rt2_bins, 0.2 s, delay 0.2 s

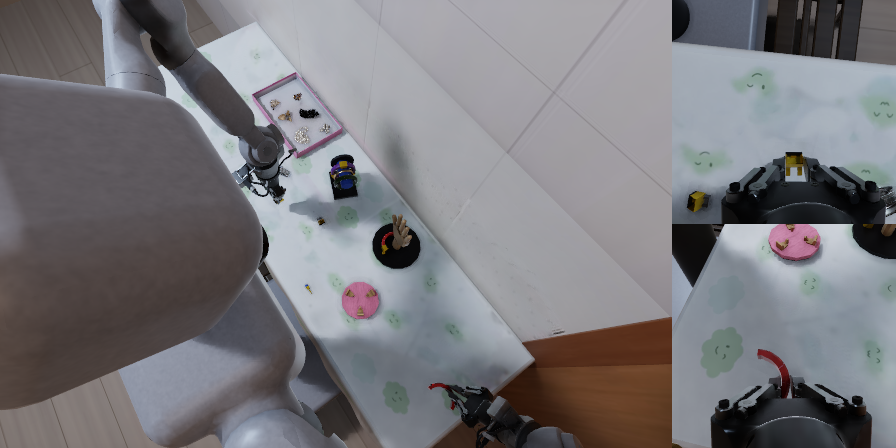R 322 -361 89, -11 49 -86, 97 23 1, 9. L 237 351 60, -1 0 -100, -12 99 0, 19. Camera 107 -174 1105, 21 31 -93, 83 -56 0

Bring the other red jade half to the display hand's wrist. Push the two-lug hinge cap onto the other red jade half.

0 128 128 128 128 128 128 255 128 128 128 128 128 128 255
